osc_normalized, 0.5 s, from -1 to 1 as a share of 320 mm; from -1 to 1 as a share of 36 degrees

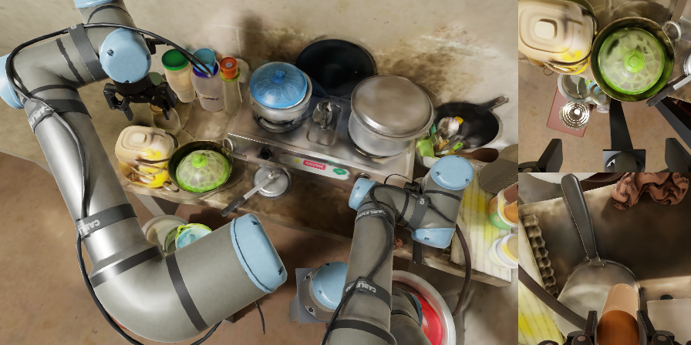R 236 -498 174, 16 -25 -95, 50 85 -14, 37. L 374 262 429, -6 1 -100, 1 -100 -1, 87. Camera -115 -11 1046, 47 0 -88, -2 -100 -1

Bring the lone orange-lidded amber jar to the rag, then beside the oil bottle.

[0.049, -0.105, 0.094, -0.046, -0.053, -0.015, 1.00, 0.000, 0.000, 0.000, 0.000, 0.000, 0.000, -0.99]
